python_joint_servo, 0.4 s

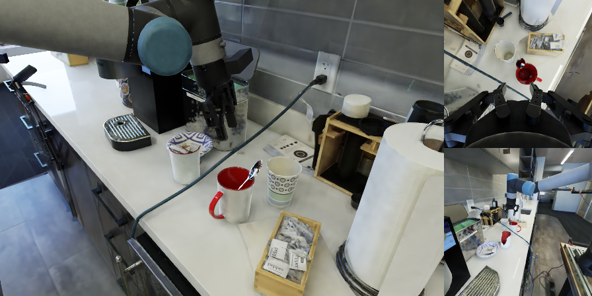R joints -199 -75 90 -117 -100 42, 634 -122 222, 14 -23 -96, -89 -46 -2, 56. Camera 227 -560 545, 56 63 -53, 75 -66 1
arm.servo_j([-3.478, -1.308, 1.573, -2.048, -1.738, 0.738])
arm.gripper.move(0.056)

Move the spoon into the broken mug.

arm.servo_j([-3.586, -1.292, 1.700, -2.230, -1.639, 0.259])
